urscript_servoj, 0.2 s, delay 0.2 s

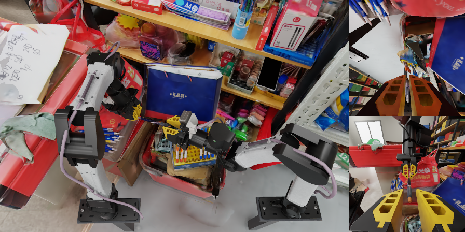R joints 58 103 38 65 -6 -1, 236 104 187, 43 90 0, 90 -43 0, 24. L joints -5 104 91 -87 23 -67, 291 218 159, -20 -37 -91, 90 -43 -2, 5. Camera -158 87 959, 49 0 -87, -1 -100 0
servoj([1.0112, 1.7915, 0.6567, 1.1293, -0.1098, -0.0088]) # right
rq_move(190) # right
servoj([-0.0935, 1.8169, 1.5825, -1.5153, 0.4023, -1.1718]) # left
rq_move(241) # left

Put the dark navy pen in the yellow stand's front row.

rq_move(255) # right
rq_move(245) # left
